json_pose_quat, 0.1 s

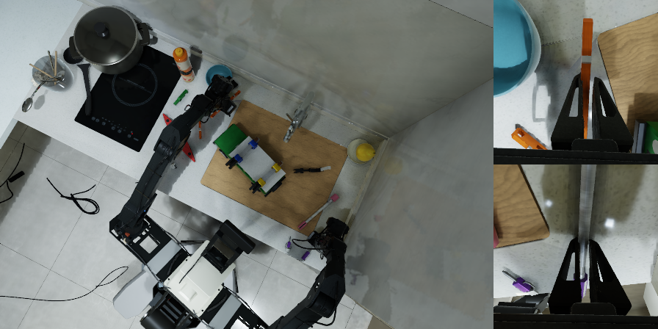R 359 -261 15, -3 2 -100, -1 -100 -2, 8. L 564 370 71, 49 -3 -87, -10 -99 -3, 8. Camera 237 8 1458, 12 10 -99, 65 -76 1
{"right": {"position": [0.359, -0.261, 0.015], "rotation": [0.011, -1.000, 0.005, 0.014], "gripper": 0.008}, "left": {"position": [0.564, 0.370, 0.071], "rotation": [0.000, -0.965, 0.054, -0.256], "gripper": 0.008}}

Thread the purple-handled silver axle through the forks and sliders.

{"right": {"position": [0.358, -0.260, 0.025], "rotation": [0.011, -1.000, 0.006, 0.014], "gripper": 0.000}, "left": {"rotation": [0.000, -0.965, 0.053, -0.256], "gripper": 0.000}}
